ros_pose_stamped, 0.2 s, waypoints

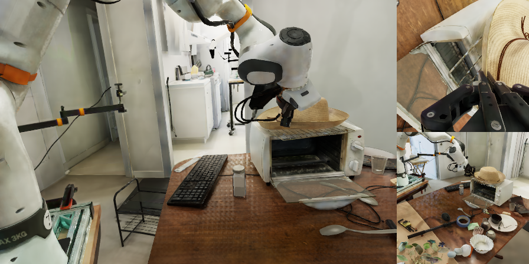R 728 252 255, 32 55 -77, 56 55 62, 4. Camera 241 -475 489, 23 93 -28, 96 -26 -8
pose: {position: {x: 0.7281, y: 0.2521, z: 0.2554}, orientation: {x: 0.339, y: 0.879, z: 0.332, w: 0.053}}
gripper: {position: 0.0045}

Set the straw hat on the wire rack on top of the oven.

pose: {position: {x: 0.7378, y: 0.2535, z: 0.2465}, orientation: {x: 0.345, y: 0.875, z: 0.335, w: 0.062}}
gripper: {position: 0.0036}
